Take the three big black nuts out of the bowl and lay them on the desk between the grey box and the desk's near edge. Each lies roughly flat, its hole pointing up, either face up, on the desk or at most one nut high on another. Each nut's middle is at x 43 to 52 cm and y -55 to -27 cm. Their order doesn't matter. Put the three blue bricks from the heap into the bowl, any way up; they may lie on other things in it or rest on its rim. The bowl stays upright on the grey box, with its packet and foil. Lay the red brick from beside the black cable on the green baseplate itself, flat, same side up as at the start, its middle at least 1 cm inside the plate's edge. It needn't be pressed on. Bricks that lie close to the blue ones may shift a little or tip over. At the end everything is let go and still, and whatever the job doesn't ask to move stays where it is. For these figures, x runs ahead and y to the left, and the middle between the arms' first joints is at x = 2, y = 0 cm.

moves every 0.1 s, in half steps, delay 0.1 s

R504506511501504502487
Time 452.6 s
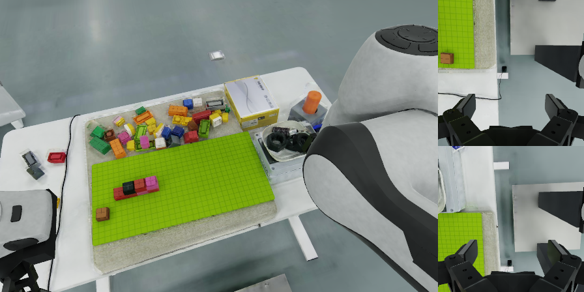C555 R545626310502600499526499404085e577541197 L424629274501600498530497405085e456540163

R509512523502508503487
R515522547502518508487
R523536563502526511500
R529548578502536515500
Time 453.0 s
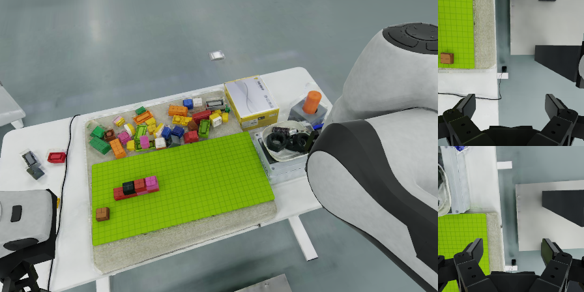C555 R546626314499600502522503402072e576540199 L424629274501600498530497405085e456540163

R528556585501542518500
R527558591500546521500
R525556592501550522500
R526554593501552522500
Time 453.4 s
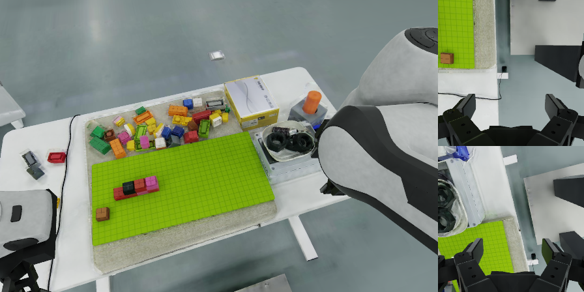C555 R551633326490599507501507400072e574537208 L424629274501600498530497405085e456540163

R526550593502552524500
R526550593504554523500
R526550593504554523500
R528550592503554521500
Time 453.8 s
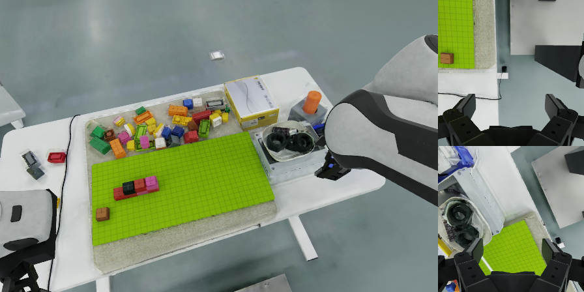C555 R555639339481597515475510404072e573534219 L424629274501600498530497405085e456540163

R529552594503552521500
R530552596503550521500
R530554596502548520500
R525556592501542518500
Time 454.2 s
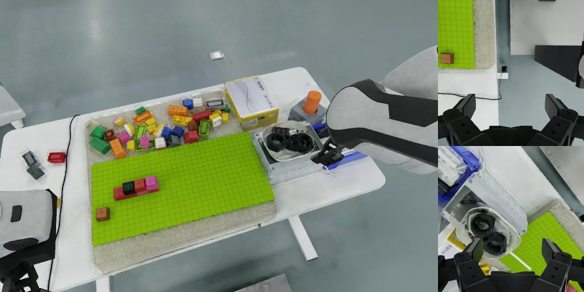C555 R559644349475594523453509412072e572533230 L424629274501600498530497405085e456540163

R517556582502536515500
R508546562502524511500
R502546552500518507500
R499542542500514504500
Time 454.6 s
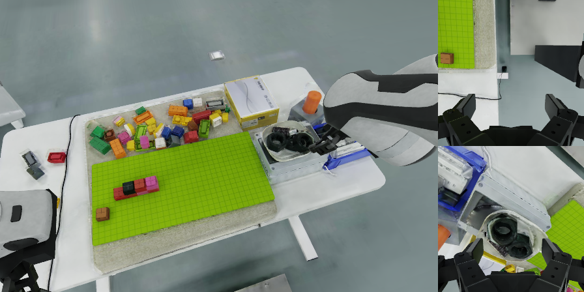C555 R562650359473592529438506422072e570533242 L424629274501600498530497405085e456540163

R499538538500510504500
R499530531502506503500
R499530526
R499528522
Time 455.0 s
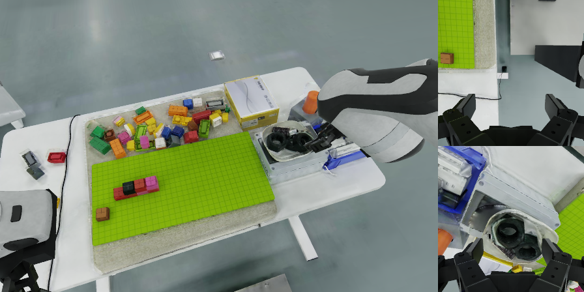C555 R561654363472591530434504425072e568534248 L424629274501600498530497405085e456540163

R498530520
R497530518
R495530519
R495532519
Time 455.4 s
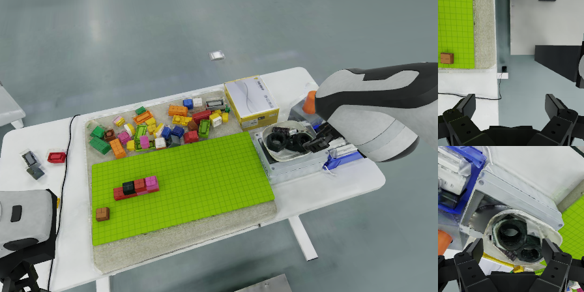C555 R561656364471591531433504425072e567535250 L424629274501600498530497405085e456540163

R497528518
R497522515
R499518514
R498514513
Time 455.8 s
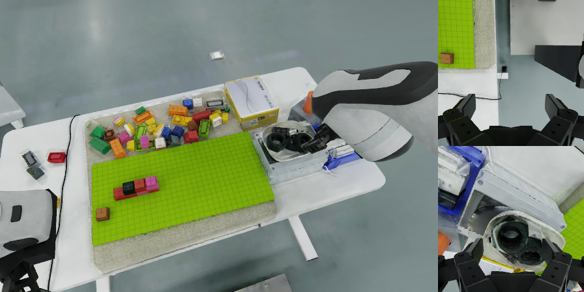C555 R561658365471591530434504425072e567535252 L424629274501600498530497405085e456540163

R498512513
R499514510
R499514510
R500512507
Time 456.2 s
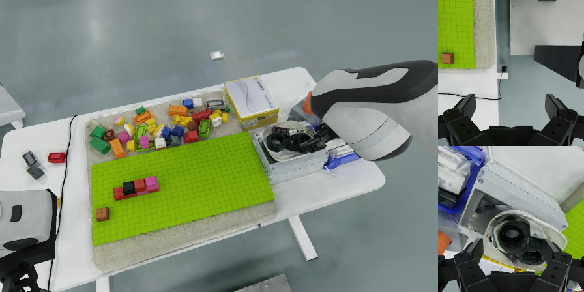C555 R560659366471591531433505426072e566536254 L424629274501600498530497405085e456540163

R500506504
hold
hold
R501494497
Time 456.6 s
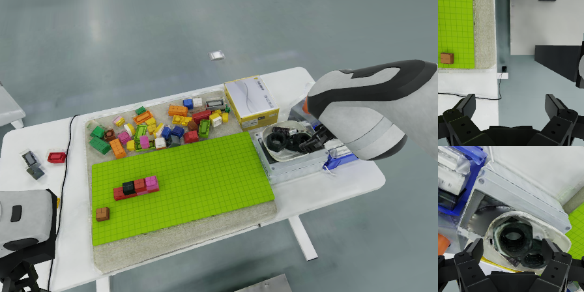C555 R560660367472591531433505426072e566536255 L424629274501600498530497405085e456540163

R501496497
R500496496
R500496496
R498496497
R498496497
R498496497
R500496496
R498502497
R499506498
R497510499
R496516500
R497520502501500497500
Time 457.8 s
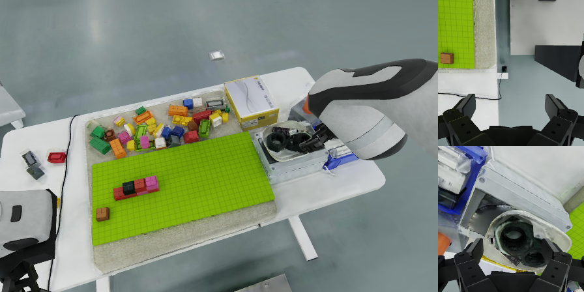C555 R560660367471590531433505426072e566536255 L424629274501600498530497405085e456540163

R497524502
R498528504
R498530504
R499530505
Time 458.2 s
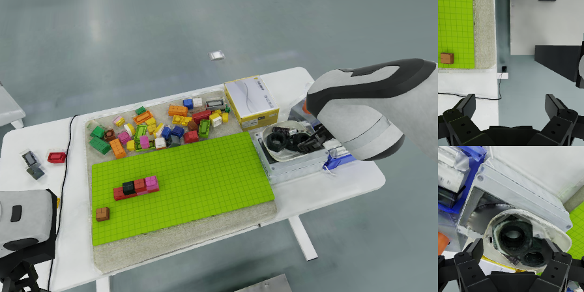C555 R559661367471590532433505426072e565536256 L424629274501600498530497405085e456540163

R500530507
R498528508
R497526511
R495524512
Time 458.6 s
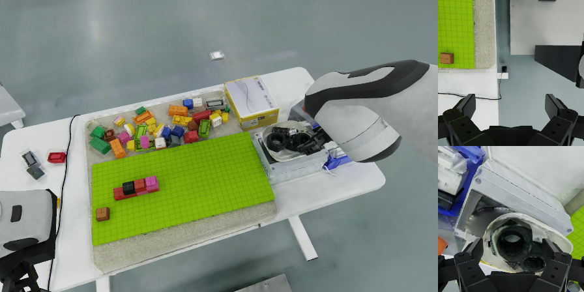C555 R559663367471590532433505426072e565537258 L424629274501600498530497405085e456540163

R496522514
R495522515
R496522514
R496520514
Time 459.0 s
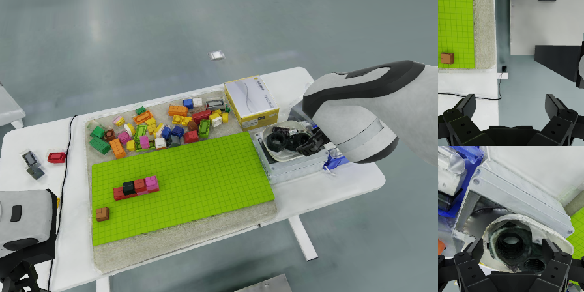C555 R559664367471590532433505426072e564537258 L424629274501600498530497405085e456540163

R498518513
R498516513
R498514513
R498514513
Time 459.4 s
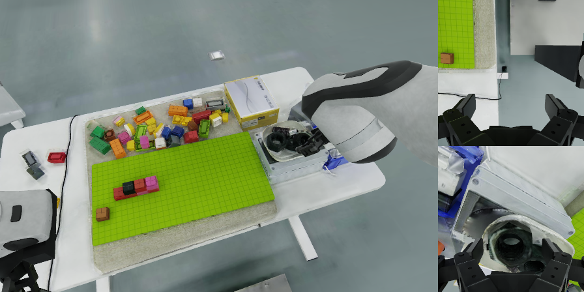C555 R559665367472590532433505426072e564537260 L424629274501600498530497405085e456540163

R499514510
R501512509
R503506505
R504500502
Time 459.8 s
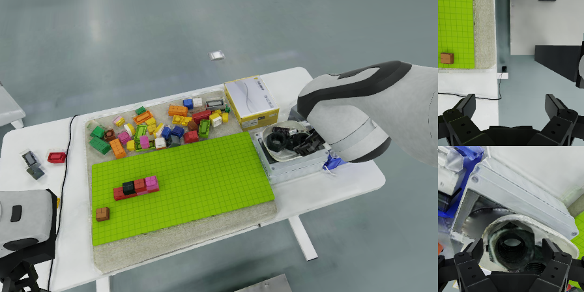C555 R558667368473591531434506425072e563538261 L424629274501600498530497405085e456540163

R504496500
R503494498
R502494496
R500496496
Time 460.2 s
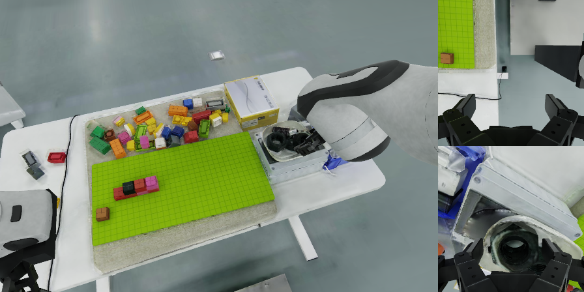C555 R559667369473591532433506426072e563538262 L424629274501600498530497405085e456540163

R498496497
R497496495
R498496497
R498496497
R500496496
R500496496
R500496496500500500460
R500498496500500500460
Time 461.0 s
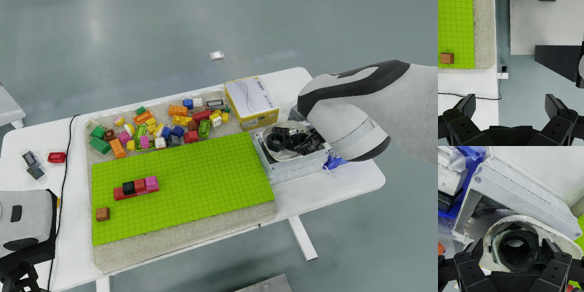C555 R559666369473591532433506426071e563538262 L424629274501600498530497405085e456540163

R500498496498500501460
R501500495498500501460
R501502495498500501460
R501502495498500501460
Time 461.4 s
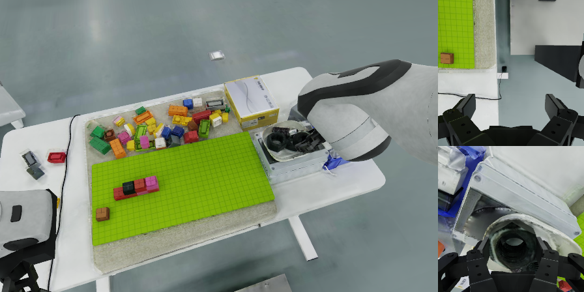C555 R558666369473591532433506426053e563538262 L424629274501600498530497405085e456540163

R501502495498500501460
R501502495
R501502495
R502502496
R501502497
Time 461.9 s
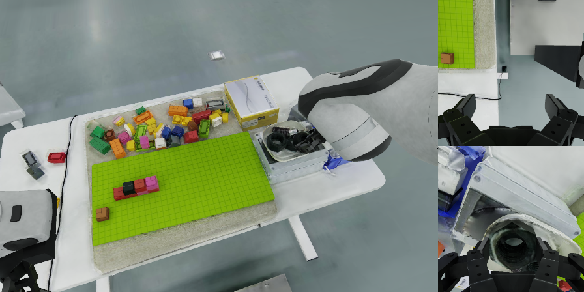C555 R558666369472591532433505426053e564538262 L424629274501600498530497405085e456540163

R501492497
R501484497
R501468497
R502454499
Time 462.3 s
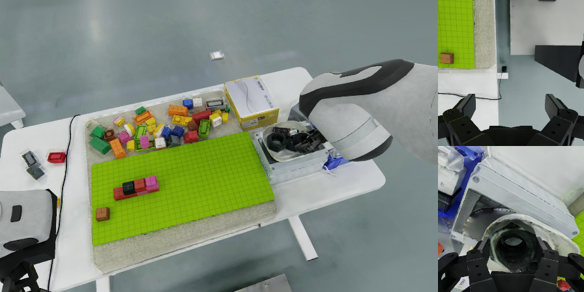C555 R558666368471591531434504425053e564538260 L424629274501600498530497405085e456540163

R502442503
R501436506
R499446510
R497460511
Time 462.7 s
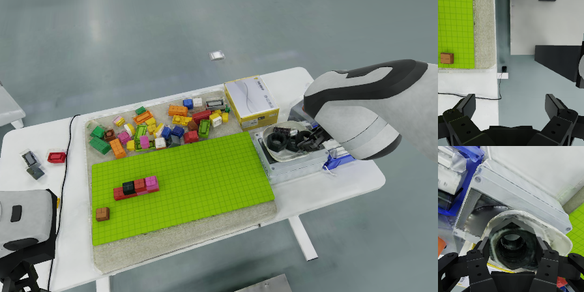C555 R559660367471591530434504425053e565536257 L424629274501600498530497405085e456540163

R497474511
R498482513
R499486514
R497484515
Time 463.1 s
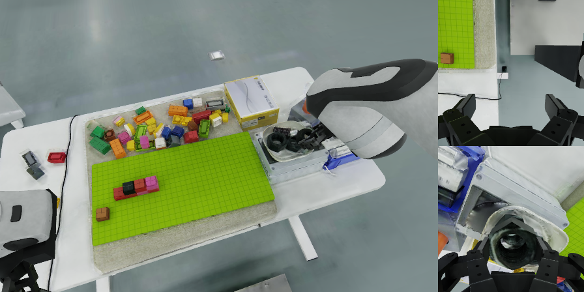C555 R559659367472591530434504425053e566536255 L424629274501600498530497405085e456540163

R497486515
R498488513
R497494511
R499500505
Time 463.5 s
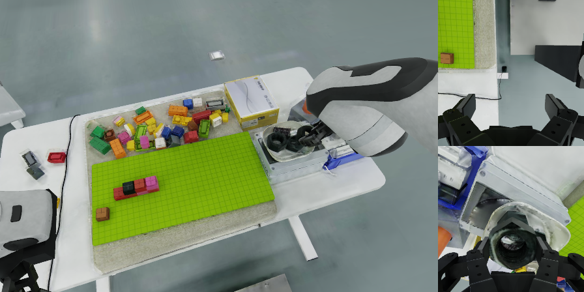C555 R559657368472591531433505426053e566536254 L424629274501600498530497405085e456540163

R497502502
R498504501
R500504500
R500504500
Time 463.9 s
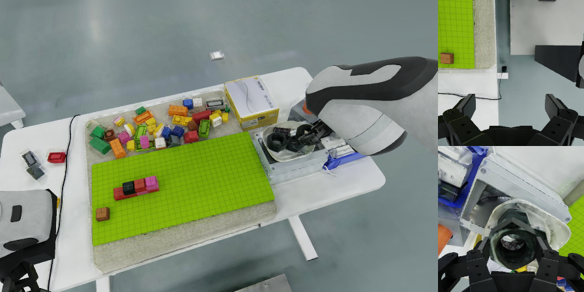C555 R558656368472591531433505426053e566536254 L424629274501600498530497405085e456540163

R503504501
R503504501
R501504502
R500504500
R500504500
R517504493498500497490
R533504485497500495490
R557504474493500492490
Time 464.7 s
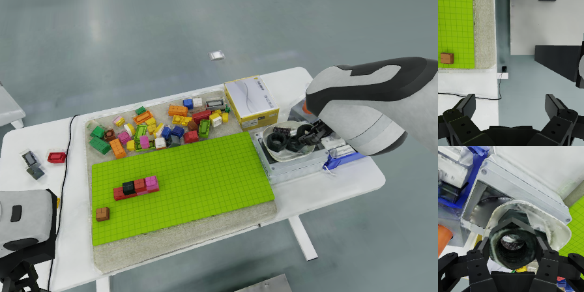C555 R560657368473591531434506425053e566536254 L424629274501600498530497405085e456540163

R571502463491500492490
R582498455486500492490
R586492448483500491490
R586486446483500491490
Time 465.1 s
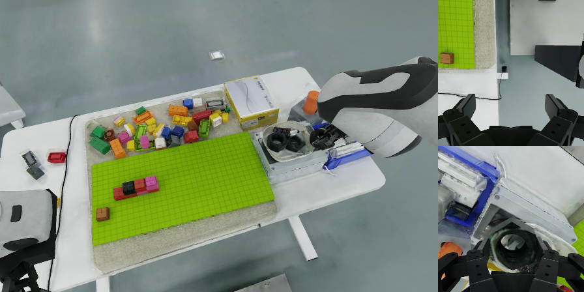C555 R572659364480595525434506425053e568536254 L424629274501600498530497405085e456540163

R584484445485500490490
R577494446484500488490
R575506445482500489490
R560532452482500489490
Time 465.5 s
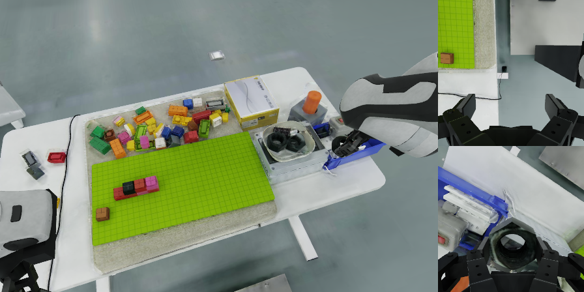C555 R585659358487598517434504425053e571535252 L424629274501600498530497405085e456540163

R548554459481500488490
R528576472481500488490
R515594482481498488490
R508602493481498488490
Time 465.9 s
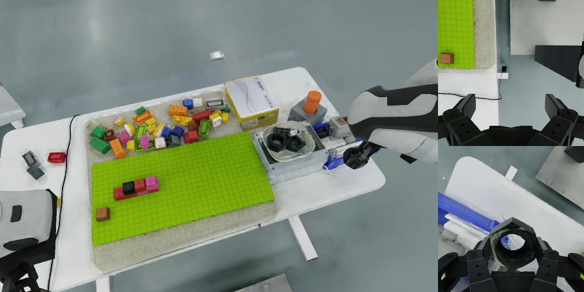C555 R591667353493599508434501425053e571537256 L424629274501600498530497405085e456540163

R505606504485498486490
R502600511489500488490
R499594514493500492490
R498564513495498496490
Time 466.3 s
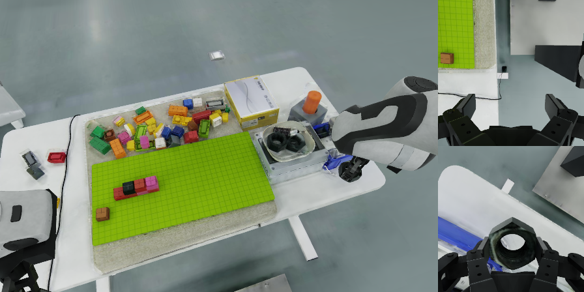C555 R592682351500600501435500424053e569541267 L424629274501600498530497405085e456540163

R500556512
R497548511
R497538511
R496538509
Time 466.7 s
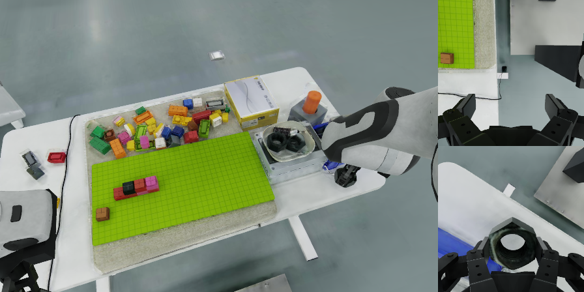C555 R592689352502600499436500423053e567545274 L424629274501600498530497405085e456540163

R496536509503504505490
R498534508503504505490
R500528507501502506490
R499524505501502506490
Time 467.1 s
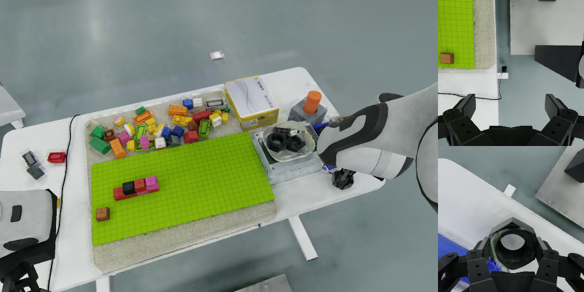C555 R592693352503600498435501424053e567547278 L424629274501600498530497405085e456540163

R498524508502502508490
R498524508504500507490
R497520506504500507490
R499520505503500505490
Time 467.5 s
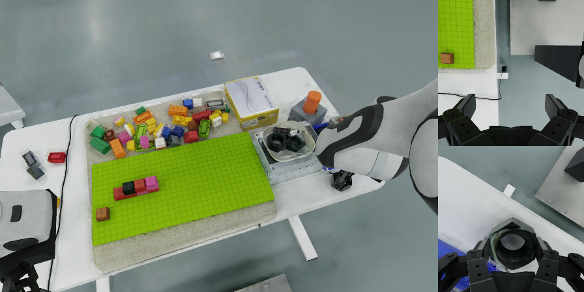C555 R592695352503600498435501424053e567548279 L424629274501600498530497405085e456540163

R499520505501500506490
R499516505501500506490
R497512506504500507490
R497508506504500507490
